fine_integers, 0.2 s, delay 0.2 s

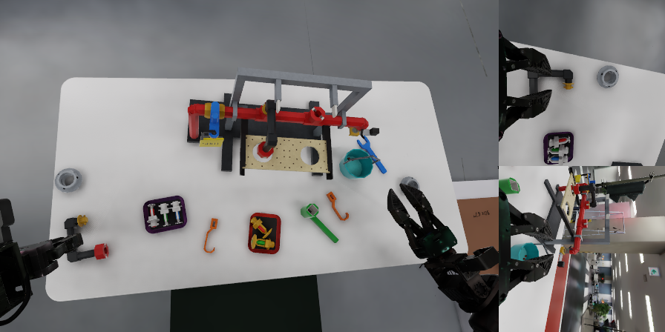R 403 -293 181, 92 38 -10, 38 -93 0, 28. L 344 483 67, 31 -12 -94, 16 -97 18, 30. Camera 306 191 850, 24 -17 -95, -7 -98 16
40341,-29299,18133,-21174,-4205,-19132,2811,34433,48259,6745,29437,2717,4463,3001

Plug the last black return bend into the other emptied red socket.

40345,-29298,18143,-21172,-4198,-19131,2858,33355,50100,5927,30040,2474,4297,3078
